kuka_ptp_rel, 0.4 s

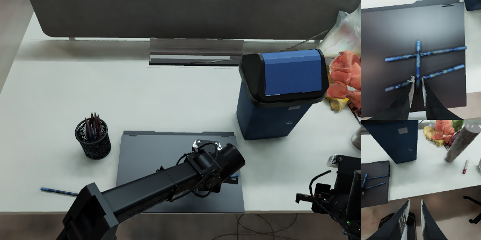R joints -9 54 51 -43 0 0, 280 -338 199, 66 -10 -74, -14 -99 1, 24. L joints -54 135 114 -55 -18 -46, 359 -71 46, 38 -2 -93, -6 -100 0, 18. Camera -4 -2 856, 57 0 -82, 5 -100 3

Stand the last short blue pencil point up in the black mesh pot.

R: GRIP(24.5)
L: PTP_REL {A1 0.02, A2 -0.24, A3 -0.41, A4 0.46, A5 0.01, A6 0.11}
L: GRIP(14.9)
